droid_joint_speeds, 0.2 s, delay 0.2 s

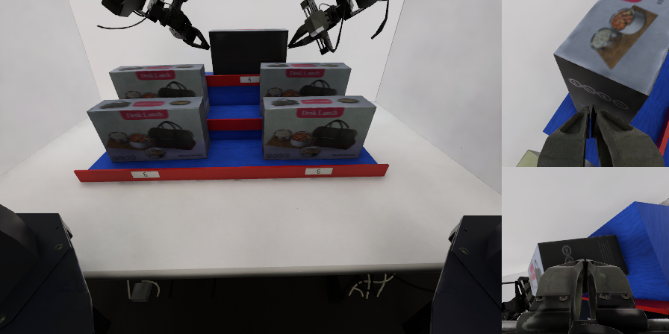R joints 1 52 -49 52 57 -165, 678 -119 222, 47 69 -55, -27 -48 -83, 0. L joints 1 52 -49 -50 59 78, 675 158 222, 48 -65 -58, -85 -50 -14, 0. Camera -95 5 317, 80 1 -60, 1 -100 -1

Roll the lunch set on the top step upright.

[0.06, -0.02, 0.04, 0.17, 0.00, -0.01, 1.00, -0.03, 0.01, -0.02, -0.16, 0.00, -0.01, 1.00]
